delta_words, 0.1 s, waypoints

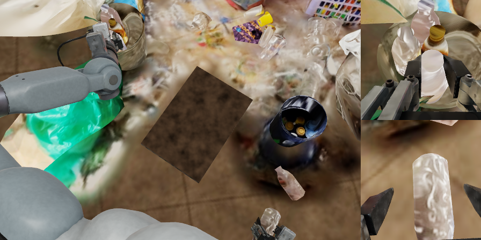R 295 1123 -24, 19 83 52, 87 11 -49, 88. L -234 951 585, -11 60 79, 98 -9 20, 25. Camera 1189, 0 96 29, 100 0 0

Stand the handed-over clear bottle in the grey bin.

R right 2 down 16 away 2 tipaway 0 open 1 L left 4 down 13 near 1 tipnear 1 close 25
